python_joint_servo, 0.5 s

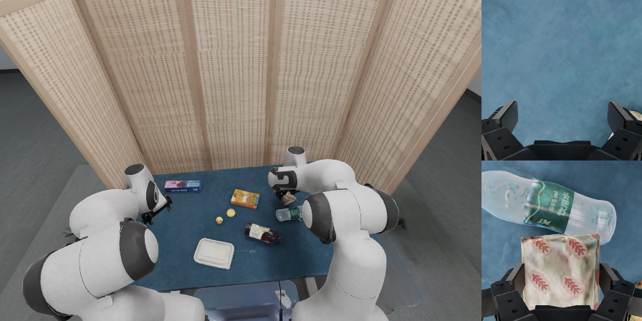R joints 0 20 5 -120 -3 139 115, 580 -195 126, -1 0 -100, -47 88 0, 69. L joints -1 -10 24 -147 5 137 102, 407 416 187, 0 0 -100, -78 62 0, 85. Camera -121 -5 1103, 70 5 -71, 4 -100 -3
right.servo_j([0.008, 0.341, 0.092, -2.089, -0.050, 2.419, 2.001])
right.gripper.move(0.069)
left.servo_j([-0.026, -0.167, 0.414, -2.560, 0.091, 2.400, 1.779])
left.gripper.move(0.085)

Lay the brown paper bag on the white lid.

right.servo_j([0.066, 0.254, 0.140, -2.221, -0.062, 2.469, 1.993])
right.gripper.move(0.029)
